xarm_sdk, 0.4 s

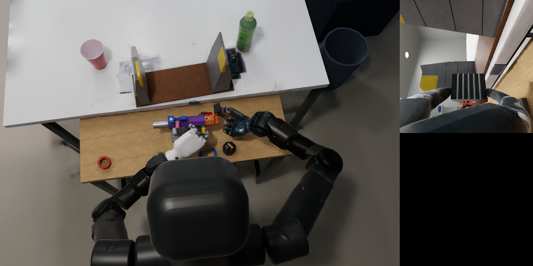R 479 -127 67, 77 64 -5, -3 -5 -100, 43, tips -19 91 158, -25 154 173, -25 101 110, -42 106 103, -57 111 98. L 409 -56 64, 69 -49 -53, -6 -77 63, 15, tips 6 97 163, 3 129 177, 26 102 112, 42 102 104, 58 110 101. Camera 7 -12 1219, 32 -2 -95, -11 -99 -1
right.set_servo_cartesian([479.5, -127.4, 67.1, -93.0, -1.2, -50.1])
right.set_gripper_position(488)
right.move_thumb(-19.4, 91.2, 158.0)
right.move_index(-25.0, 154.3, 172.5)
right.move_middle(-24.8, 100.7, 109.6)
right.move_ring(-41.7, 105.6, 103.0)
right.move_little(-57.1, 111.3, 97.9)
left.set_servo_cartesian([408.7, -56.1, 63.8, 130.2, -34.1, 29.5])
left.set_gripper_position(171)
left.move_thumb(6.4, 96.7, 163.4)
left.move_index(3.3, 128.8, 176.5)
left.move_middle(26.0, 101.9, 112.2)
left.move_ring(42.1, 102.5, 103.6)
left.move_little(57.8, 109.6, 101.0)

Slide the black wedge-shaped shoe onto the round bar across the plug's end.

right.set_servo_cartesian([472.7, -128.1, 65.5, -92.9, -1.2, -50.0])
right.set_gripper_position(0)
right.move_thumb(-19.4, 90.8, 158.1)
right.move_index(-24.9, 154.9, 172.6)
left.set_servo_cartesian([408.6, -56.3, 63.8, 130.1, -34.2, 29.5])
left.set_gripper_position(0)
left.move_thumb(6.6, 96.2, 163.6)
left.move_index(3.3, 128.2, 176.2)
